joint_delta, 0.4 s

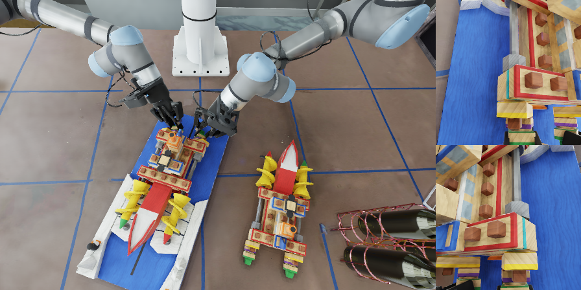R joints 20 -68 98 -48 77 103, 435 -89 84, 50 38 -78, -28 -78 -56, 32. L joints -30 -130 -80 -137 -108 -64, 469 -3 84, 17 -52 -84, -31 -84 45, 32. Camera 795 8 705, -42 7 -91, 6 100 5

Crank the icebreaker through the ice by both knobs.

R525505549448525491469 L484490456555484505469
